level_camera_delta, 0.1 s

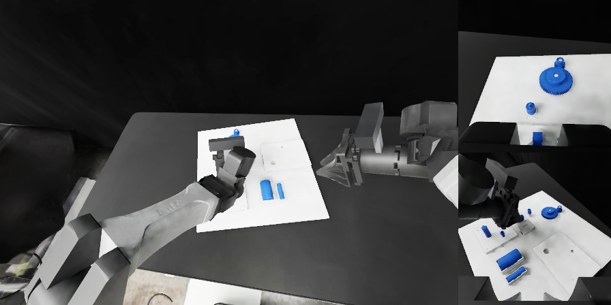R 180 444 227, -75 51 43, 53 6 85, 28. L -69 566 311, -13 54 83, 99 8 10, 9. Camera 598, -10 83 55, 99 12 0

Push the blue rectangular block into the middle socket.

R500500500500500500501 L503507496500503492491
